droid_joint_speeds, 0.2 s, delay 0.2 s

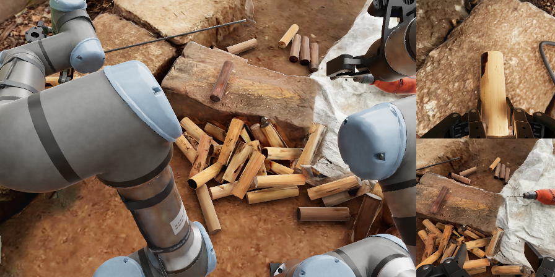R joints -73 -54 -111 -78 82 16, 377 -271 422, 47 0 -88, -1 -100 -1, 87. L joints -63 -108 -100 -53 109 -62, 571 448 164, -1 36 -93, 100 0 -1, 37. Camera -35 36 903, 48 -1 -88, -1 -100 1

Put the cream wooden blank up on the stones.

[0.00, 0.00, 0.00, 0.00, 0.00, 0.00, 0.00, -0.05, 0.20, 0.13, -0.34, 0.02, -0.05, 0.29]
